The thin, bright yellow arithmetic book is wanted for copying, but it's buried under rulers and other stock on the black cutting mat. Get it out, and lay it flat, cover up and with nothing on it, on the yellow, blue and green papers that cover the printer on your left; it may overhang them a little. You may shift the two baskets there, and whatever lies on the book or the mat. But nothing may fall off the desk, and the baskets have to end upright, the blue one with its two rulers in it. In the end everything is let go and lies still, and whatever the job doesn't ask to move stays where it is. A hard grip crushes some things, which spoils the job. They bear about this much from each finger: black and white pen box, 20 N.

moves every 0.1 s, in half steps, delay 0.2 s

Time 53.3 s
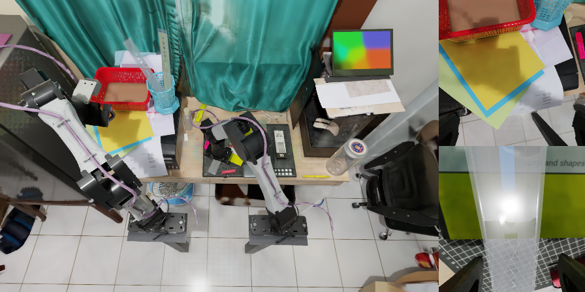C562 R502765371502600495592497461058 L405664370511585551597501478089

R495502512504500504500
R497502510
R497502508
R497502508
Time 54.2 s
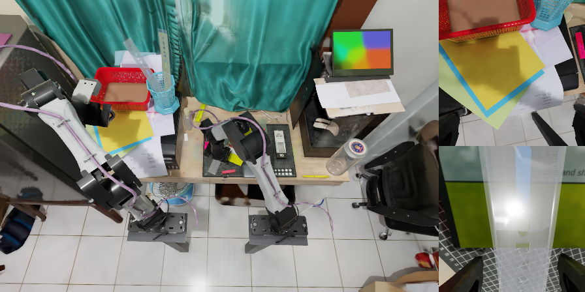C562 R501766373500600498592500461058 L405664370511585551597501477089

R502502498500500500494
R502502498500500500494
R502502498500500500488
R502502496500500500488
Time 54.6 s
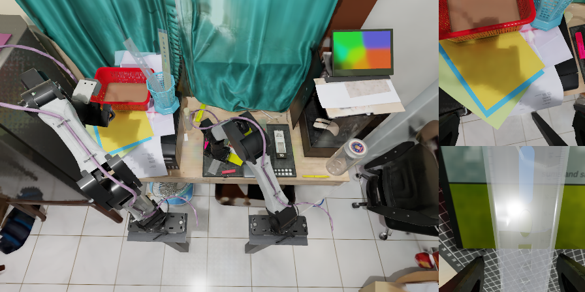C562 R500766373499600499592500461053 L405664370511585551597501477089

R504502496500500500488
R504502496500500500488
R504500496498500500489
R504500496498500498490
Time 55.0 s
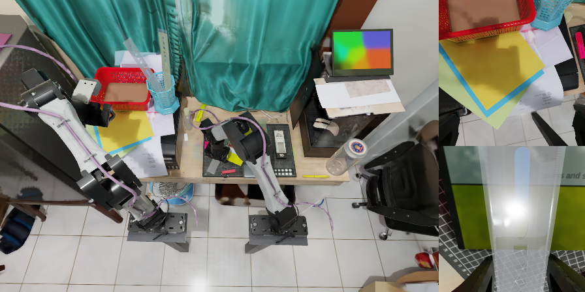C562 R500766373499600499592501461039 L405664370511585551597501477089

R502500496498500498494
R502500494498498498494
R504488496498500498494
R504476496498500498504
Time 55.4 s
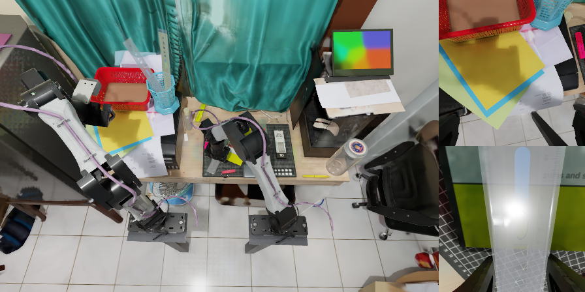C562 R500766373499600499592501461039 L405664370511585551597500477089

R504452496
R502428498
R498430502
R495440510
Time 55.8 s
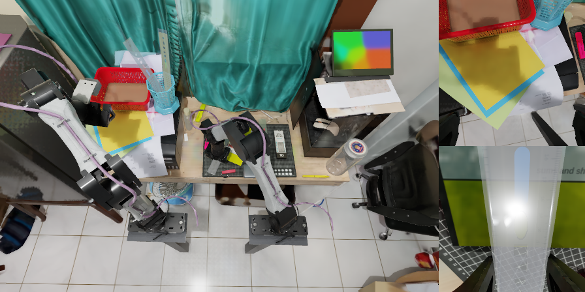C562 R501765371501600496592498461039 L405664370511585551597500477089

R493458512506500504500
R493468512506500504500
R491470513506500504500
R491470515506500504500
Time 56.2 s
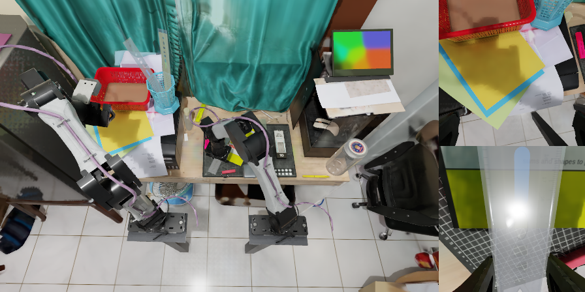C562 R502761371501600496592497461039 L405664370511585551597501478089

R491472515506500504500
R493480512504500504500
R495488508
R496496504
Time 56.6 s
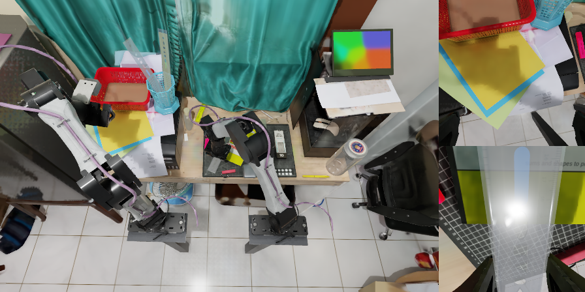C562 R501758372500600497592499461039 L405664370511585551597501478089

R496498504
R496498504
R496500504
R498500504
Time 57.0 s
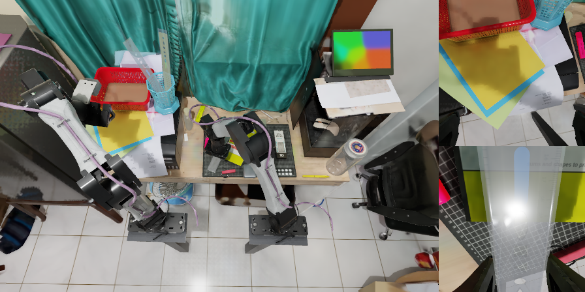C562 R501757372500600497592499461039 L405664370511585551597501478089

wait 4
R528502498500496500500
R556502496500492500500
R582504493500488500500
R594502492502486500500
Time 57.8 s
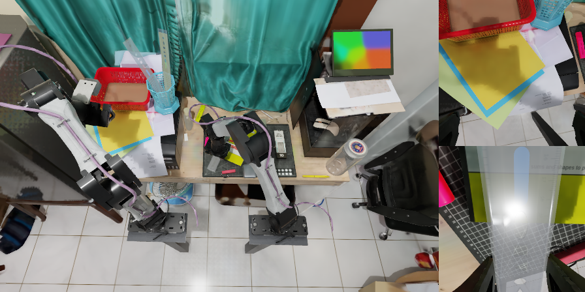C562 R503757372499600497593500462039 L405664370511585551597501478089

R590502496504482500500
R556500498504484502500
R556502500506484502500
R566502500506482502500
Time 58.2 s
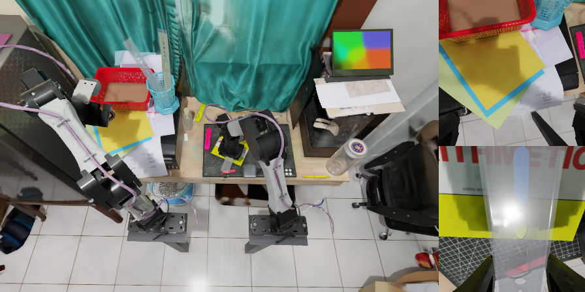C562 R518757371500600496594499466039 L405664370511585551597501478089

R582504493504482500500
R564504496502486500500
R564504498504484500500
R568504496504482500500
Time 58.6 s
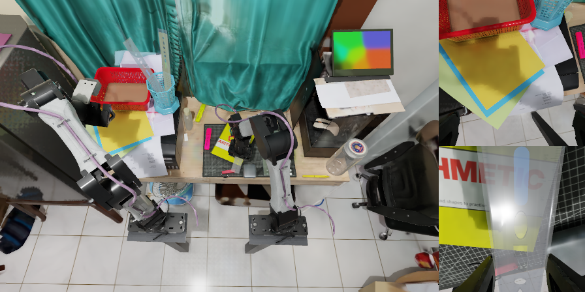C562 R530757371499600497596500471039 L405664370511585551597501478089

R581504489502480500500
R564504494502486500500
R564504496502484500500
R568504494502482500500
